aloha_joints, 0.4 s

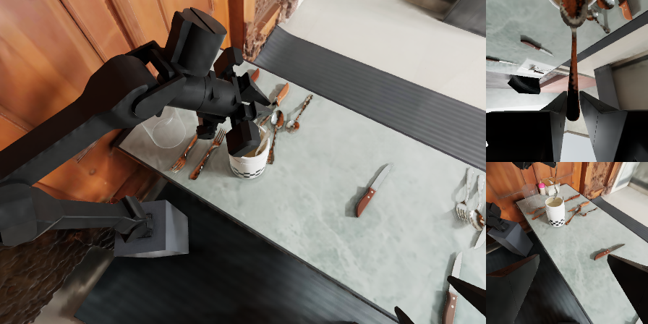R joints 1 59 84 -65 0 0, 153 -158 337, 44 63 -64, 82 -58 -1, 86. L joints 30 75 83 -45 19 -160, 322 179 317, 57 -59 -57, 75 65 8, 12. Camera 68 81 710, 32 19 -93, 51 -86 0
[0.528, 1.314, 1.450, -0.790, 0.331, -2.800, 0.14, 0.014, 1.033, 1.470, -1.136, -0.008, 0.000, 1.00]

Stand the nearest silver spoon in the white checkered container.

[0.547, 1.271, 1.319, -0.705, 0.347, -2.792, 0.00, 0.014, 1.033, 1.470, -1.136, -0.008, 0.000, 1.00]
